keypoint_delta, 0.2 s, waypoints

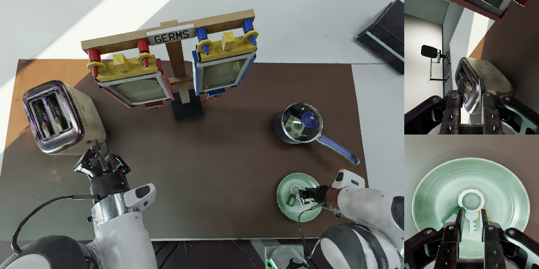R 420 687 -124, 0 100 -4, 95 2 30, 24. L -269 465 37, -50 42 76, 47 87 -17, 24. Camera 763, 2 99 15, 100 -2 0

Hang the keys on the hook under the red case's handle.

R500500500 L459446485512534472503552475
